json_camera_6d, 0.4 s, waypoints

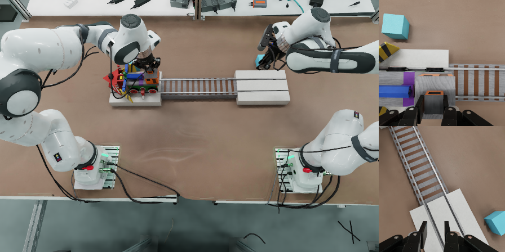R 337 -290 1063, -26 22 94, 42 -85 32, 29. L -198 -283 1119, 2 24 97, 100 -2 -1, 29. Camera 1157, -2 -36 -93
{"right": {"position": [0.337, -0.290, 1.063], "rotation": [-0.870, -0.476, -0.131, 0.417, -0.851, 0.319], "gripper": 0.029}, "left": {"position": [-0.198, -0.283, 1.119], "rotation": [-0.016, -0.971, 0.238, 1.000, -0.020, -0.015], "gripper": 0.029}}

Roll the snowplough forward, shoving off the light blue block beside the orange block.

{"right": {"position": [0.337, -0.289, 1.063], "rotation": [-0.869, -0.476, -0.131, 0.418, -0.851, 0.318], "gripper": 0.028}, "left": {"position": [-0.177, -0.285, 1.120], "rotation": [-0.018, -0.971, 0.238, 1.000, -0.022, -0.012], "gripper": 0.029}}
